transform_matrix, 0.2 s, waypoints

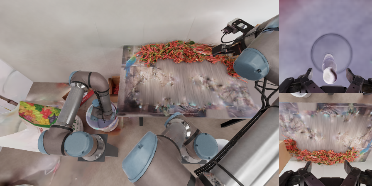R 376 -370 1148, 50 -2 -87, 0 100 -2, 87. L 389 416 208, 0 0 -100, -71 70 0, 88. Camera -62 3 1590, 46 2 -89, 2 -100 -1
right matrix: -0.866 -0.005 0.501 0.376 -0.017 1.000 -0.019 -0.370 -0.500 -0.025 -0.866 1.148; gripper: 0.087
left matrix: -0.704 -0.710 -0.001 0.389 -0.710 0.704 -0.002 0.416 0.002 0.000 -1.000 0.208; gripper: 0.088

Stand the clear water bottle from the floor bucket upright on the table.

left matrix: -0.704 -0.710 -0.001 0.389 -0.710 0.704 0.001 0.416 0.000 0.001 -1.000 0.208; gripper: 0.047
